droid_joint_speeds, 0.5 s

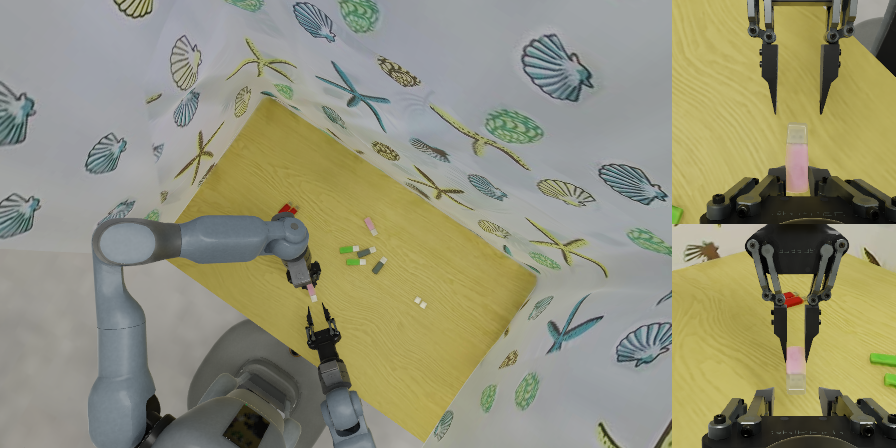R joints -61 46 -10 129 32 -38 2, 357 19 96, 51 64 -57, 78 -62 0, 37. L joints -42 -55 97 -92 -37 -1 57, 396 65 87, -26 -33 -91, -78 63 -1, 19. Camera 468 23 1451, 9 6 -99, 56 -83 0

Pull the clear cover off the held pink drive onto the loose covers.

[0.04, 0.07, -0.04, -0.06, -0.03, -0.01, 0.02, 0.64, 0.01, 0.01, -0.02, 0.00, 0.01, 0.00, 0.01, 1.00]
